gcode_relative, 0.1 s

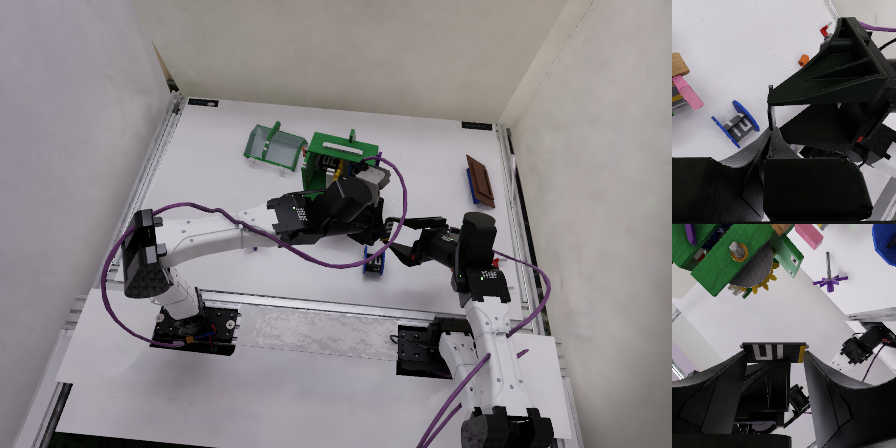R 207 -156 218, 57 70 -43, -69 12 -72, 54. L 202 -130 227, 46 -70 -54, -57 -70 42, 2. Camera -161 -50 922, 47 3 -88, 10 -99 2

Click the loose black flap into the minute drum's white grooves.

T1 G91 G1 X0.0 Y0.0 Z0.0 A0.0 B0.0 C0.0 S71.1
T2 G91 G1 X0.0 Y0.0 Z0.0 A0.0 B0.0 C0.0 S0.0
